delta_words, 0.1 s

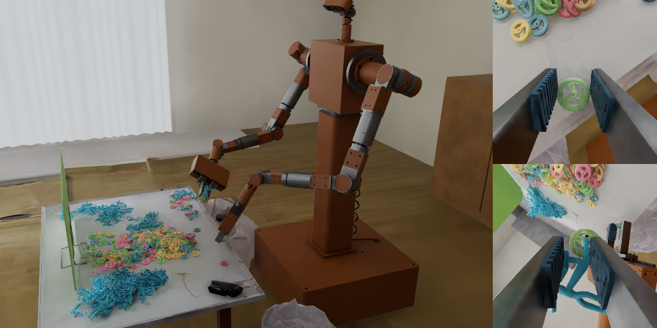R -168 760 1726, -15 45 -88, 82 55 14, 21. L -99 881 1598, -47 87 13, 26 0 97, 29. Camera 930, 0 34 94, 100 0 0

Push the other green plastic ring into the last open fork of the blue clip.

R left 1 down 2 tipaway 0 close 21 L right 0 close 29
